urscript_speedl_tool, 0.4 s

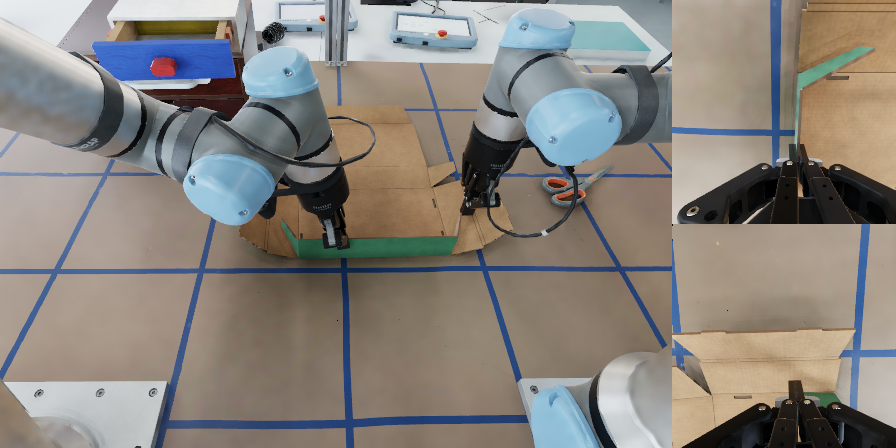R 243 516 481, 0 100 0, 4 0 -100, 0. L 22 527 413, 25 97 3, -5 -2 100, 4. Camera 577, 2 76 65, 100 -2 0

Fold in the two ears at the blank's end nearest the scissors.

speedl(in_tool([-0.001, -0.184, -0.035, -0.14, -0.62, 0.03]), a=5) # right
rq_move(255) # right
speedl(in_tool([0.000, 0.000, 0.000, 0.00, 0.00, 0.00]), a=5) # left
rq_move(251) # left
